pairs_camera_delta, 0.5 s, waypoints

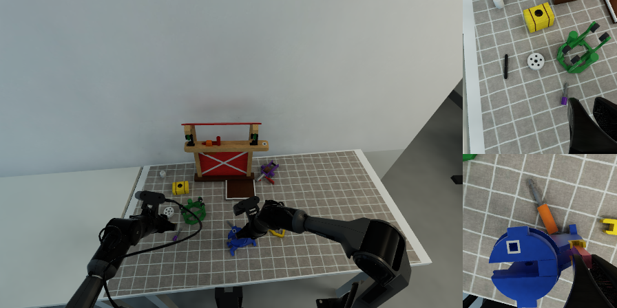R 76 273 827, -8 48 87, 92 -30 25, 8. L -228 217 777, 11 18 98, 98 14 -13, 18. Camera 889, 0 -67 -75

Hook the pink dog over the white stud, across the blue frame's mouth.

R: position x=-1 y=+0 z=+0 rotation rx=+0.1 ry=-0.1 rz=+0.2 grip=+15 | L: position x=+0 y=+0 z=+0 rotation rx=-0.1 ry=+0.0 rz=+0.0 grip=-1
